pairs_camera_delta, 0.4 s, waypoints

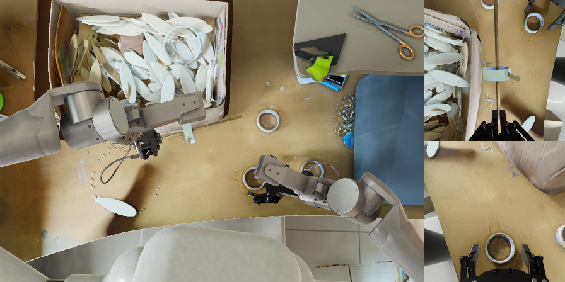R 107 85 1069, -60 -9 80, 37 -91 18, 70. L -112 -4 956, 26 12 96, 26 95 -19, 4. Camera 1105, 0 -19 -98

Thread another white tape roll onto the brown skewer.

R: position x=-8 y=+1 z=+22 rotation rx=-0.1 ry=-0.2 rz=+0.4 grip=-4 | L: position x=+0 y=+0 z=+0 rotation rx=+0.1 ry=+0.0 rz=+0.1 grip=-4
